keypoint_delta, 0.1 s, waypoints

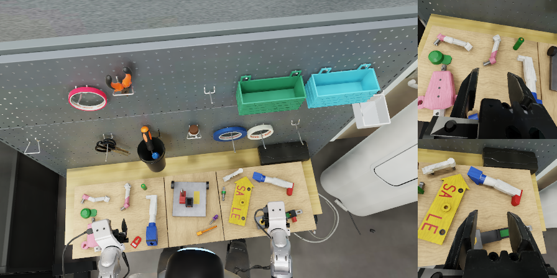R 227 1092 173, 7 63 77, 99 -13 2, 39. L -296 1092 124, -12 62 78, 99 4 13, 40. Camera 1257, 1 93 36, 100 -1 0

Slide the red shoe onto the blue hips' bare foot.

R475469476509535457431549459 L486464475489540452567544468
